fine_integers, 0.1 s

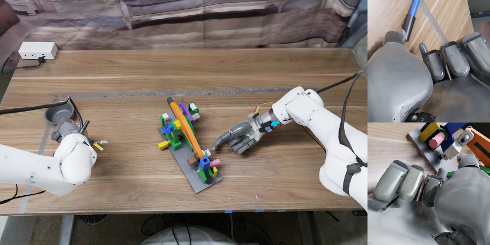R 504 -90 62, -60 80 -3, -15 -8 99, 32, tips -44 -140 236, -41 -183 236, -14 -141 137, 7 -140 130, 21 -146 122. L 510 409 44, -15 72 -67, 98 20 0, 34, tips -61 148 220, -61 192 220, -25 149 131, -6 151 126, 10 156 118. Camera 37 28 877, 57 -1 -82, -3 -100 0
50376,-8961,6213,8053,-18762,-19291,3181,-4354,-14016,23609,-4120,-18320,23599,-1358,-14107,13678,700,-13977,13021,2083,-14631,12203,51037,40925,4405,-15236,-18715,-6768,3445,-6088,14836,21971,-6075,19179,21993,-2488,14938,13057,-584,15086,12567,1022,15590,11812

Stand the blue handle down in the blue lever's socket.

50419,-8976,6235,8055,-18772,-19297,3403,-4346,-14032,23606,-4112,-18297,23594,-1361,-14111,13672,698,-13981,13014,2084,-14625,12208,50917,41247,3934,-15228,-18719,-6761,3615,-6088,14841,21970,-6067,19160,21990,-2488,14939,13056,-584,15086,12566,1022,15590,11812
